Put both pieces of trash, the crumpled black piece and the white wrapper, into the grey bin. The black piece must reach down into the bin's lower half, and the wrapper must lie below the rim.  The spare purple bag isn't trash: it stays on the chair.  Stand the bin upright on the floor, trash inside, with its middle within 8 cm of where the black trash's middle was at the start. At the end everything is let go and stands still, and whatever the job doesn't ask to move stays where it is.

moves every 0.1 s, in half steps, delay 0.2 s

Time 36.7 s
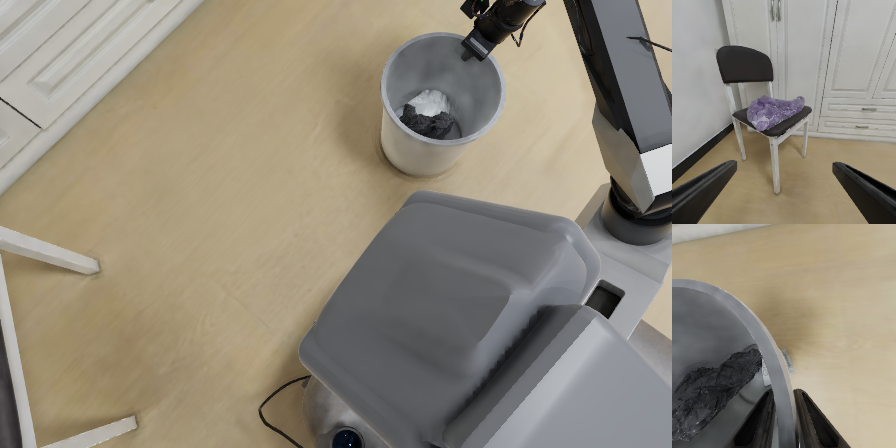C578 R563733385474597502561514578015 L462640182422538550554501584090

hold
hold
R499498498500500500540
R499498498500500500540
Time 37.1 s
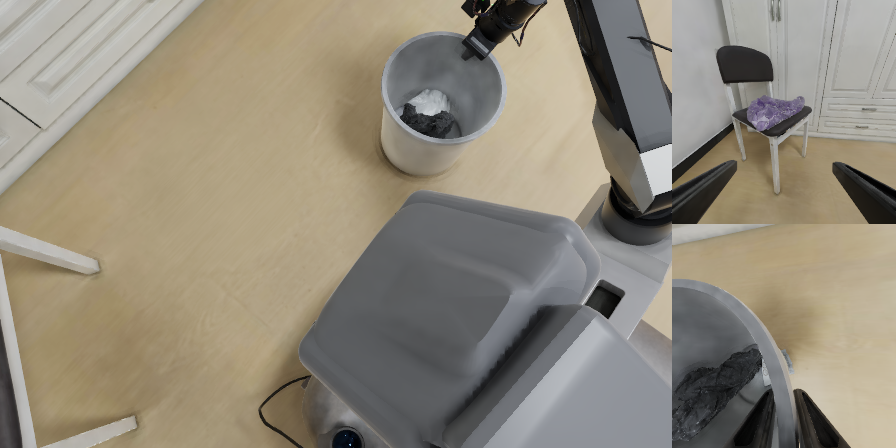C578 R563733386474597502561515578015 L462640182422538550554501584090

R500480500499500498537
R500462500500500500517
R499432506503500500505
R500412507
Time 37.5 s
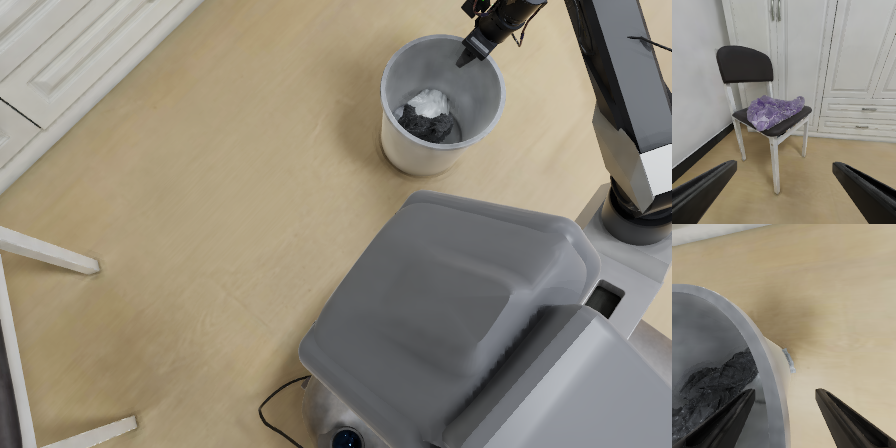C578 R563732385474597501561516578056 L462640182422538550554501584090

R499398508
R497392510
R499426508
R499464508
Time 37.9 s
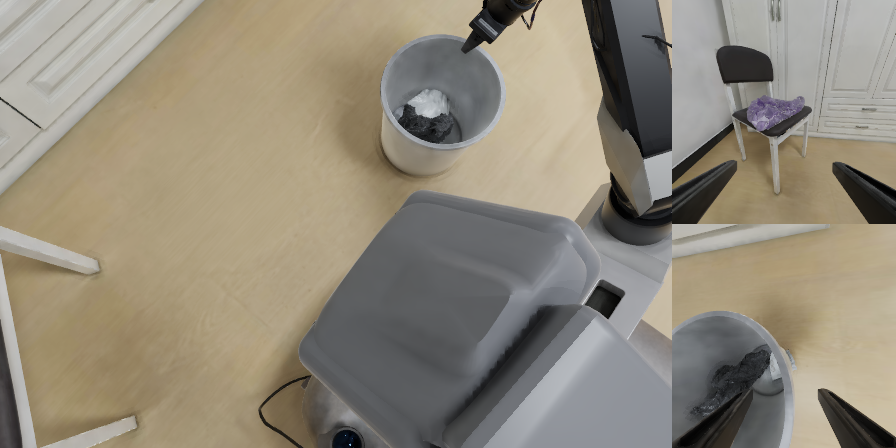C578 R563717385474597501561516578059 L462640182422538550554501584090

R502492499
R502498496
R502498496
hold
